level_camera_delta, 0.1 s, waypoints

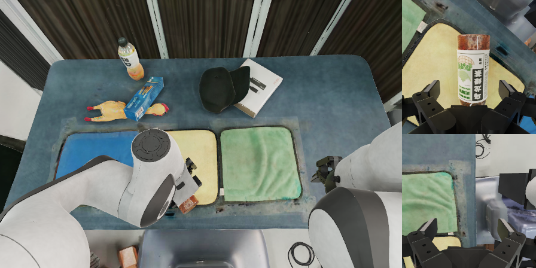R 239 535 74, -2 100 -4, -4 -5 -100, 85. L -99 719 154, 1 100 0, -78 1 -63, 85. Camera 832, -3 91 40, 100 3 0

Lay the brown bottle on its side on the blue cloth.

L495555500500498501500
